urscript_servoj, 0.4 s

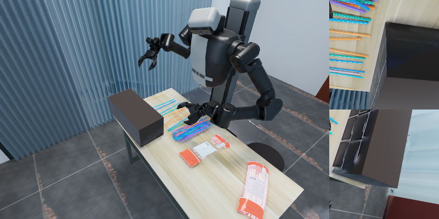R joints 31 -7 -60 -140 -3 42 79, 272 -435 268, 76 33 -56, 40 -92 0, 92. L joints 17 37 -1 -125 124 50 44, 296 70 166, 30 -72 -63, 13 -62 77, 92. Camera 892 769 997, -43 -63 -65, -83 56 0
servoj([0.5436, -0.1163, -1.0556, -2.4459, -0.0477, 0.7404, 1.3718]) # right
rq_move(0) # right
servoj([0.3011, 0.6492, -0.0250, -2.1771, 2.1619, 0.8669, 0.7614]) # left
rq_move(0) # left

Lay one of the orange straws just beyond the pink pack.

servoj([0.2837, 0.6771, -0.0826, -2.1604, 2.2605, 0.8725, 0.8546]) # left
